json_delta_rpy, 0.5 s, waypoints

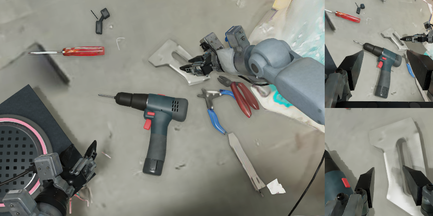R 536 -114 69, 37 56 -74, 46 -80 -38, 40. L 336 200 344, 67 -43 -60, -18 -89 43, 58. Camera 141 76 1336, 22 -7 -97, -28 -96 0

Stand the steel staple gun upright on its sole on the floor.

{"right": {"position": {"x": 14.8, "y": -1.9, "z": -17.1}, "rotation": {"roll": -24.2, "pitch": 0.9, "yaw": 2.4}, "grip": 0.87}, "left": {"position": {"x": 0.1, "y": -0.1, "z": 0.0}, "rotation": {"roll": 0.1, "pitch": -0.1, "yaw": 0.0}}}
